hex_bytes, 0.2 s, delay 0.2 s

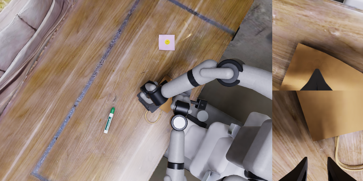R 52 1334 98, -11 99 -9, 66 1 -75, 24. L 200 1331 127, 7 98 20, -27 21 -94, 0. Camera 1375, 0 99 11, 100 0 0

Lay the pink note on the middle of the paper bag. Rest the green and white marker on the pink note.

83179B7EA8177FA8BDB7D7DC8627E27F37FF7CFFFF
